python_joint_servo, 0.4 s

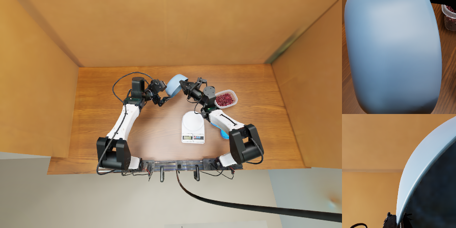R joints 18 98 52 42 -27 91, 448 -22 251, 70 71 -4, -4 -2 -100, 4. L joints -8 94 68 -14 44 33, 413 72 216, 44 -76 -47, -87 -49 -4, 95. Camera 36 43 898, 33 0 -95, -2 -100 -1
right.servo_j([0.316, 1.715, 0.903, 0.739, -0.469, 1.583])
right.gripper.move(0.004)
left.servo_j([-0.140, 1.632, 1.179, -0.245, 0.761, 0.580])
left.gripper.move(0.095)

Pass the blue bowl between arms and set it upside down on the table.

right.servo_j([0.316, 1.716, 0.896, 0.744, -0.471, 1.585])
right.gripper.move(0.000)
left.servo_j([-0.179, 1.696, 1.225, -0.200, 0.726, 0.534])
